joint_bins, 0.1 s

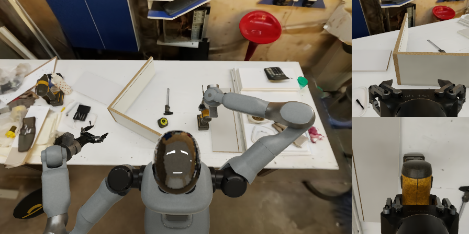R joints -114 -51 78 115 -9 24 -55, 463 -168 191, 30 1 -95, -7 100 -1, 54. L joints 142 -52 -113 -122 -52 34 53, 303 446 229, 74 -34 -58, -42 -91 0, 102. Camera -143 -5 1230, 47 2 -88, 2 -100 -1

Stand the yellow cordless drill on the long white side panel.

132 126 124 128 129 128 131 32 128 128 128 128 128 128 128 255
